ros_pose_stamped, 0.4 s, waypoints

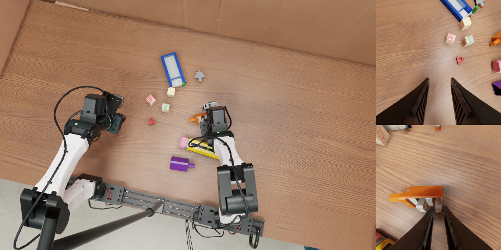R 359 -123 25, 44 20 -87, 40 -91 0, 20. L 281 220 129, 45 -17 -88, -21 -97 8, 37. Camera 55 -100 1172, 23 5 -97, 21 -98 0
right_pose: {position: {x: 0.3593, y: -0.1235, z: 0.0253}, orientation: {x: -0.947, y: -0.200, z: -0.246, w: 0.052}}
right_gripper: {position: 0.0201}
left_pose: {position: {x: 0.2808, y: 0.2201, z: 0.1285}, orientation: {x: 0.965, y: -0.093, z: 0.238, w: 0.063}}
left_gripper: {position: 0.0371}

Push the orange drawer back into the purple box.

right_pose: {position: {x: 0.3174, y: -0.1323, z: 0.0702}, orientation: {x: -0.970, y: -0.083, z: -0.203, w: 0.102}}
right_gripper: {position: 0.0202}
left_pose: {position: {x: 0.3144, y: 0.0898, z: 0.1020}, orientation: {x: 0.906, y: -0.341, z: 0.227, w: 0.104}}
left_gripper: {position: 0.0378}
